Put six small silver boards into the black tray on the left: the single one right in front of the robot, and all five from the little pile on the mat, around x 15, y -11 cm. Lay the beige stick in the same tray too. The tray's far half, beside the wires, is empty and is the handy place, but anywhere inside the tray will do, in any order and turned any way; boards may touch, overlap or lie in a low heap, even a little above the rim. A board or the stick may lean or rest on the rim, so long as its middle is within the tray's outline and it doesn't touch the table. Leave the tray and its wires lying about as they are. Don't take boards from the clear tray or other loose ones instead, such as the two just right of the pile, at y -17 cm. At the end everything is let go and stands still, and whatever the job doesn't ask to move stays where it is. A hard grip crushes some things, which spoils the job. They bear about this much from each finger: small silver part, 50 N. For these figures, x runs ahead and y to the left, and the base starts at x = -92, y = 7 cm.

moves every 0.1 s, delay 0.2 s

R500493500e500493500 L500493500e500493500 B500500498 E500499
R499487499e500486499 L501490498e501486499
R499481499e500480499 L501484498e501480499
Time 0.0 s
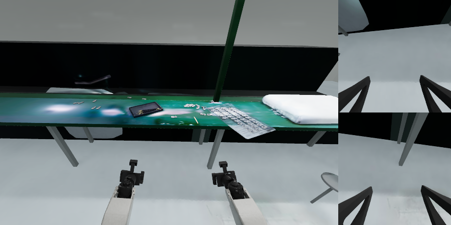C532 R586686362508561579599486501089e578654211 L445683364493561579599513499090e452655212 E500531

R500478499e500478499 L501480499e500478499
R499477499e500477500 L502479499e500477499
R500478500e500477500 L501480498e501477499
R500478500e501477500 L500480498e501477499
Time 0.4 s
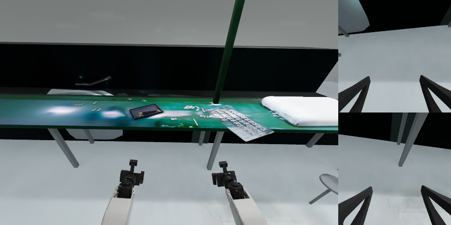C532 R587688365507561579599486503089e582657213 L447685364491561579599513500090e455657212 E500531

R499477500e500477500 L501480498e500477499
R499477500e500477500 L501480499e500477499
R499477499e500477500 L501480499e501477499
R499477499e500477500 L501480499e501477499
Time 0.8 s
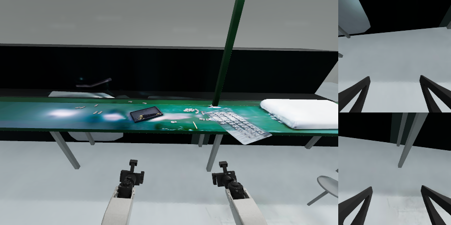C533 R586689362506561579599486503089e581658211 L445686361491561579599513501090e454658209 E500531

R499478500e500477500 L501480498e501477499
R499478500e500477500 L501480498e500477499
R499477500e500477500 L501480499e500477499
R499477500e500477500 L501480499e501477500
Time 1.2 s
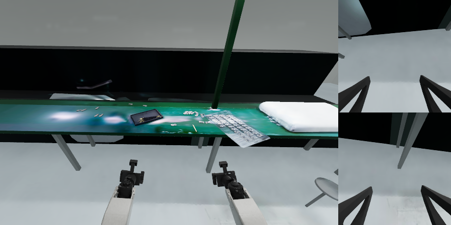C532 R587682362507561579599486502089e582651210 L447680362492561579599513500090e455651210 E500531

R499478500e500477500 L501479499e501477499
R499478500e500477500 L501480498e500478499
R499477499e500478500 L501480499e500478499
R499477499e500477499 L501480499e501477499
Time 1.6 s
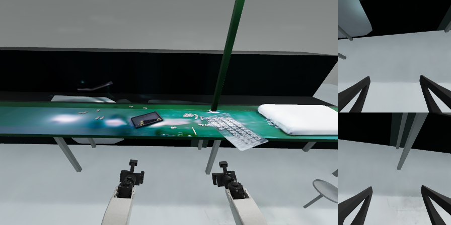C532 R584685363508561579599486502089e577654212 L444682365492561579599513499090e450654213 E500531

R499478500e500477500 L501480499e501477499
R499477500e500477500 L501480498e500477499
R499477500e500477500 L501480498e500477499
R499478500e500477500 L501480499e501477499
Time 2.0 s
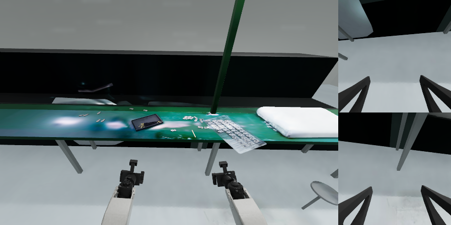C532 R591688368506561579599486503089e587657217 L451686367491561579599513501090e460657215 E500531

R499478500e500477500 L501479499e501477500
R499478499e500477499 L501479499e500477499
R499477499e500477499 L501480498e500477499
R499477500e500477500 L501480498e501477499
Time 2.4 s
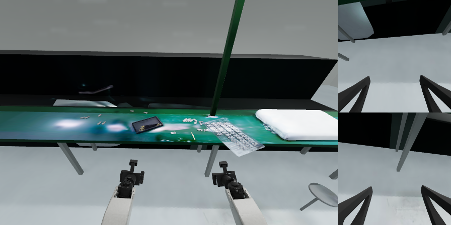C532 R587688363506561579599486503089e583657212 L447686362491561579599513501090e456658210 E500531

R499478500e500477500 L501480499e501478499
R499478500e500478500 L501480499e501478500
R499477500e500477500 L501480499e500478499
R499477500e500477500 L501480498e500477499
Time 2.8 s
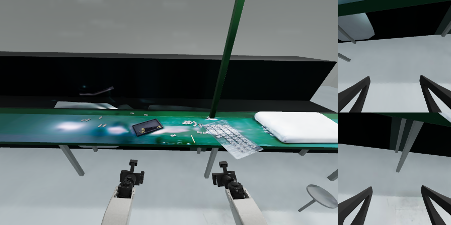C532 R589689360507561579599486502089e583658208 L449687360492561579599513500090e457658208 E500531

R499478499e500477500 L501480498e501477499
R499478500e500477500 L501480498e501477499
R500477500e500477500 L501480499e501477499
R500477500e500477500 L501480499e500477500
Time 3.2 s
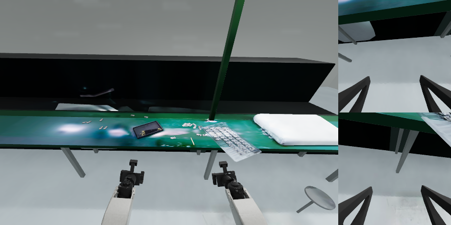C532 R588689366507561579599486502089e582658214 L447686366492561579599513500090e455658214 E500531

R500477500e500477500 L501480499e500477499
R500477500e500477500 L501480498e501477499
R499477500e500477500 L501479499e501477499
R499478499e500477499 L502480499e500477499
